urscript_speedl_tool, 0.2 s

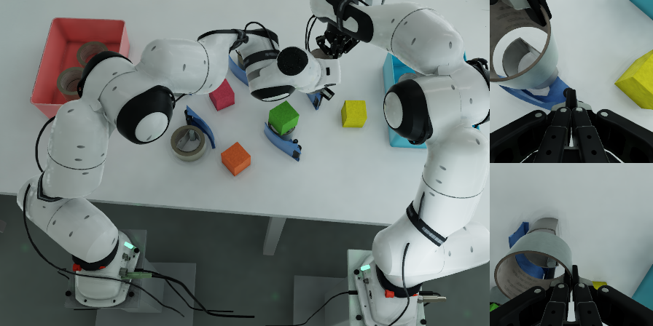R 286 1091 823, 2 97 -24, 100 0 8, 5. L 245 1123 739, 38 86 35, 69 -1 -73, 0. Camera 1195, 1 92 40, 100 -1 0

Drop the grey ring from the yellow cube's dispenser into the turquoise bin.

speedl(in_tool([-0.004, 0.005, -0.017, 0.00, 0.00, -0.04]), a=5) # right
rq_move(255) # right
speedl(in_tool([0.000, 0.000, 0.000, 0.00, 0.00, 0.00]), a=5) # left
rq_move(255) # left
